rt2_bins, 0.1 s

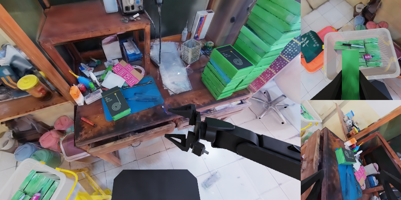R 387 -36 153, 26 96 -10, 57 -7 82, 99. L 53 525 73, 25 58 -77, 91 -41 -1, 25. Base. Camera 218 27 581, 53 1 -85, 0 -100 -1

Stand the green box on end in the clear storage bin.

0 128 128 128 128 128 128 0 125 140 119 121 131 132 203 128 128 128
